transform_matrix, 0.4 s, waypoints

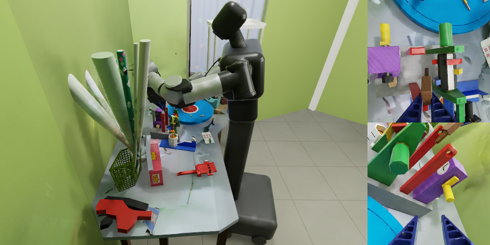R 389 -123 129, 35 91 -23, 70 -9 71, 29. L 403 37 210, -23 -36 -91, -97 4 23, 12. Camera 58 1124 886, 17 -81 -57, -98 -20 0
right matrix: -0.624 0.699 0.349 0.389 0.405 -0.092 0.910 -0.123 0.668 0.709 -0.226 0.129; gripper: 0.029
left matrix: 0.041 -0.973 -0.227 0.403 -0.934 0.043 -0.356 0.037 0.356 0.227 -0.907 0.210; gripper: 0.012

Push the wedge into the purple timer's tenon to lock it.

right matrix: -0.624 0.699 0.348 0.389 0.405 -0.091 0.910 -0.123 0.668 0.709 -0.227 0.129; gripper: 0.030
left matrix: -0.004 -1.000 -0.001 0.450 -1.000 0.004 0.003 0.047 -0.003 0.001 -1.000 0.142; gripper: 0.000
